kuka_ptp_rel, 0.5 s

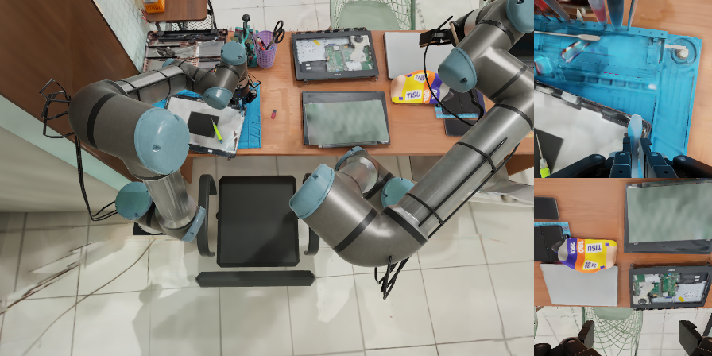R joints 44 -127 110 -95 -70 -42, 374 -464 442, 50 -2 -87, 0 100 -3, 87. L joints -112 -104 -119 -48 90 -209, 408 98 58, 0 0 -100, 14 -99 0, 12. Camera -208 4 1136, 29 0 -96, -1 -100 0

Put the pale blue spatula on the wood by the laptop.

L: PTP_REL {A1 -11.14, A2 -5.03, A3 6.11, A4 -1.39, A5 -0.05, A6 -6.32}
L: GRIP(0.0)
